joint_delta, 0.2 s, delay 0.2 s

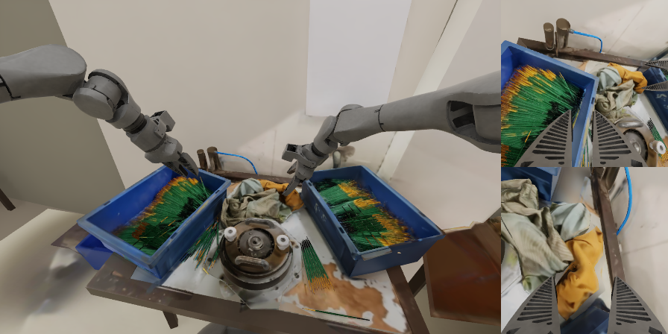R joints 30 -32 -126 -72 58 -24 26, 581 -140 125, 41 26 -87, 90 -26 35, 102. L joints -31 71 98 -100 -133 55 29, 458 226 252, 41 -31 -85, -20 -95 25, 35. Base. Camera -116 26 636, 85 -1 -53, 0 -100 2

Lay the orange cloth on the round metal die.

R493506499514492515507501 L500500500500500500500501 B500500500
